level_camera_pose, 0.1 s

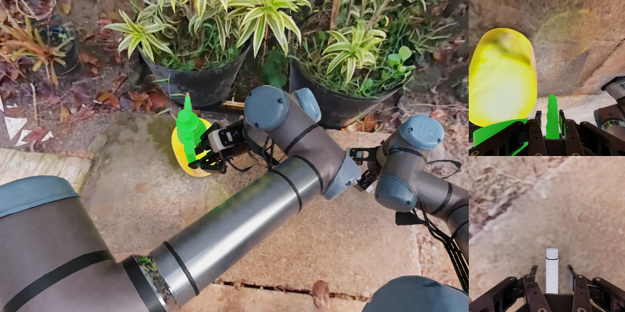R 390 831 257, 2 100 -1, -72 1 -70, 52. L -102 674 262, -82 55 -16, 8 -17 -98, 32. Camera 867, 0 93 37, 100 0 0
R597708314502600499428501430052 L475669316418555484508483402032

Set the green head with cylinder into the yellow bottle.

R597709314502600498428500430051
